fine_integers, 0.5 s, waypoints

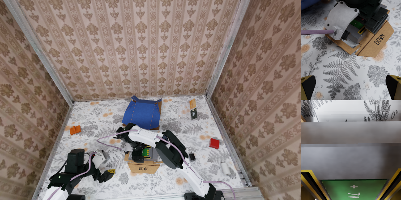R 261 -1 36, -5 -26 -96, 99 -14 -1, 82. L 184 177 119, 42 -66 -62, -84 -54 1, 93. Camera -89 -35 896, 67 -4 -74, -7 -100 -1
26103,-113,3553,22368,19372,-3122,8203,18379,17730,11870,21941,-11934,10513,9316

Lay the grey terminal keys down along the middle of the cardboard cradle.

26242,173,3626,22441,19421,-2870,4074,18378,17724,11870,21944,-11928,10496,9380
